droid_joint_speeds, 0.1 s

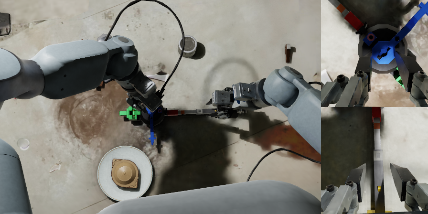R joints -57 48 -10 79 -7 -6 -51, 326 -166 50, 5 53 -85, 99 -10 0, 35. L joints -6 -74 95 -67 -13 -6 45, 352 18 69, -26 -21 -94, -63 78 0, 31. Camera 117 19 1204, 20 -3 -98, -14 -99 0

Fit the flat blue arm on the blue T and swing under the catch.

[0.00, 0.00, 0.00, 0.00, 0.00, 0.00, 0.00, 0.66, 0.00, 0.00, 0.00, 0.00, 0.00, 0.01, 0.00, 1.00]
